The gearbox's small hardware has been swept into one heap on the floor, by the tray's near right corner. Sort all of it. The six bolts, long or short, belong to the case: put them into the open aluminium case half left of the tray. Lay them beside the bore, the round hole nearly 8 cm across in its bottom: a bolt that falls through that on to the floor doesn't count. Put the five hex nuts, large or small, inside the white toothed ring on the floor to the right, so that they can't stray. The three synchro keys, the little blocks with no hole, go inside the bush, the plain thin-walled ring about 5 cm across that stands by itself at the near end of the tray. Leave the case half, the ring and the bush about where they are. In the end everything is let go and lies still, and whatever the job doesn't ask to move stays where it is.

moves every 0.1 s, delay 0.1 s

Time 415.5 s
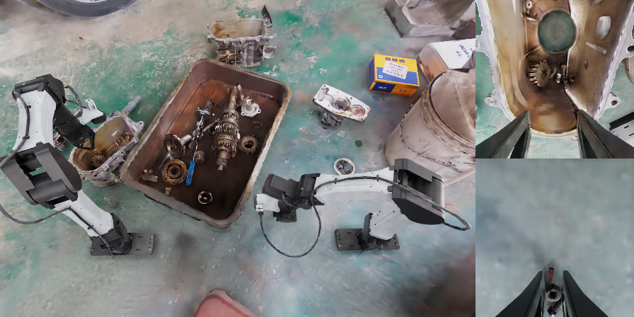C562 R531727315476597502499497600018 L376688362500600500582500442044

R501508496497499498500
R501505496497499499500
R502505496497499498500
R502505496497499498500
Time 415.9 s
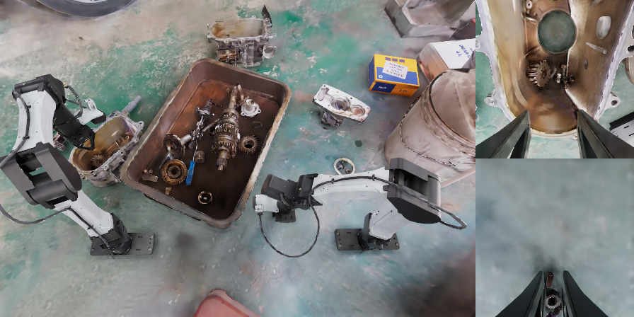C562 R531728315476597502499497600018 L376688362500600500582500442044

R502505496497499499500
R502504496
R501502497
R502502498
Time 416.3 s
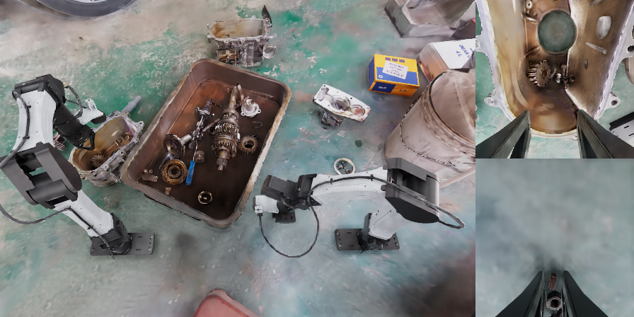C562 R531729315477597500498499600018 L376688362500600500582500442044

R502502499
R502502500
R502502500
R502502500
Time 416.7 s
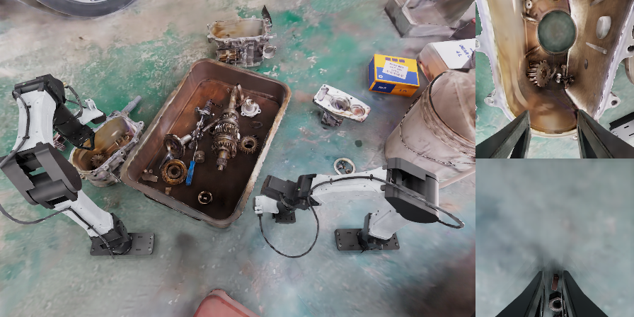C562 R531729314477597499498500600018 L376688362500600500582500442044

R502501500
R502501500
R502501500
R501501500
R501501499
R501501499
R502501500500500499483
R501501500500500499483
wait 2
